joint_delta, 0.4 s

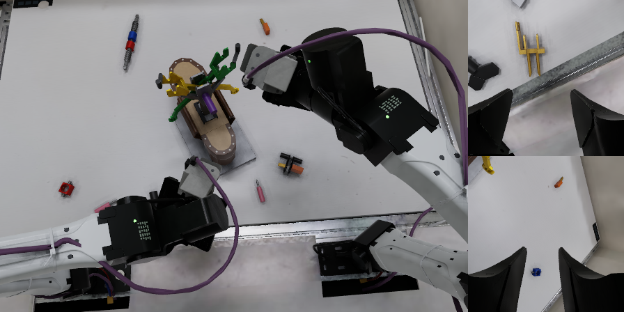R joints 33 67 66 -34 7 -46, 315 -156 252, 74 34 -58, 67 -39 63, 38. L joints -77 76 51 -45 -21 -46, 93 55 90, 43 -25 -87, -47 -88 2, 72. Camera -30 -28 804, 33 -1 -94, -7 -100 -1

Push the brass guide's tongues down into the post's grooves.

R502504502505501501501 L500499486505488499501
